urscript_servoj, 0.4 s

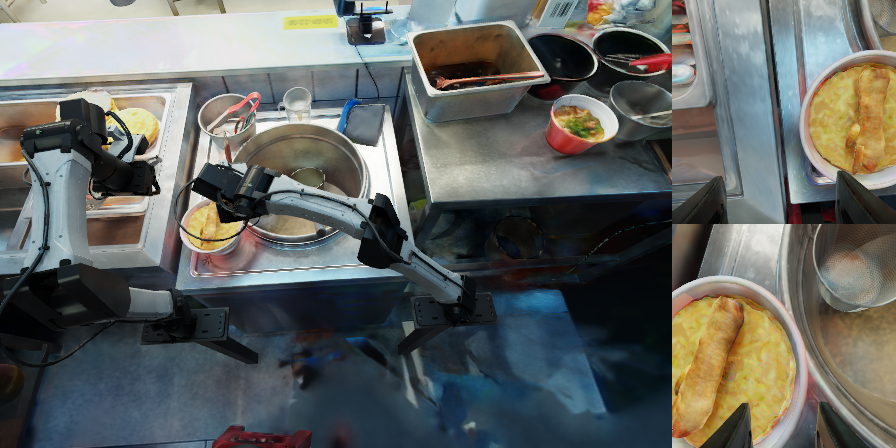R joints 69 142 144 -63 15 51, 247 192 235, 41 35 -84, 30 -92 -24, 33. L joints 11 77 86 -84 3 13, 255 377 324, 26 -1 -96, -5 -100 -1, 53. Camera -188 -34 968, 46 -2 -89, -6 -100 -1
servoj([1.2123, 2.4709, 2.5202, -1.1070, 0.2698, 0.8927]) # right
rq_move(169) # right
servoj([0.1847, 1.3486, 1.5048, -1.4622, 0.0577, 0.2276]) # left
rq_move(116) # left

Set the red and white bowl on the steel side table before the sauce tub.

servoj([1.1975, 2.4722, 2.3744, -0.9727, 0.2581, 0.8793]) # right
rq_move(173) # right
rq_move(115) # left
